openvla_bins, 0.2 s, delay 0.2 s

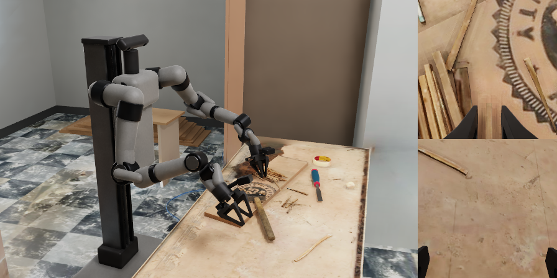R 117 254 1359, 66 73 -16, -36 13 -92, 89. L 239 157 1867, 26 95 -14, -87 17 -47, 17. Base. Camera 835, 0 -94 -34

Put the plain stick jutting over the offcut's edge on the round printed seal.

128 128 128 128 128 128 252 128 129 128 128 128 128 51 128 128 128
